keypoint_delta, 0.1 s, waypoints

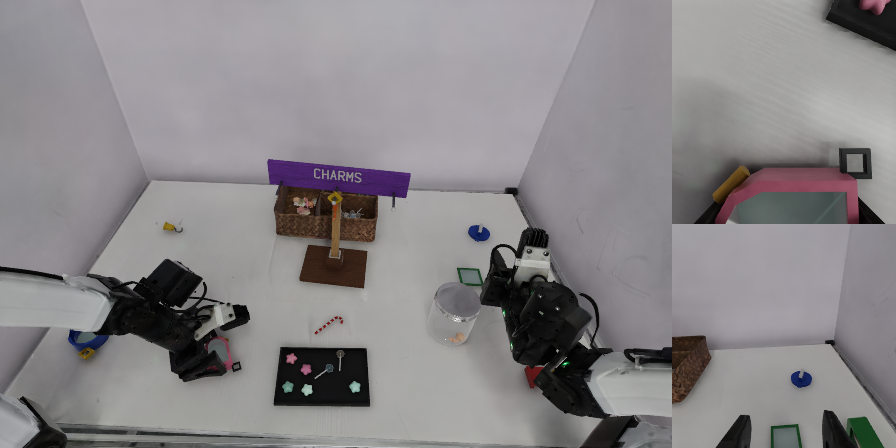R 312 487 464, 13 1 99, 99 1 -13, 40. L -215 672 375, 42 89 15, 40 -3 -92, 67. Camera 691, 1 67 75, 100 -2 0

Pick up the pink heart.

R501500500504500499495499501 L505468507506497515511491508
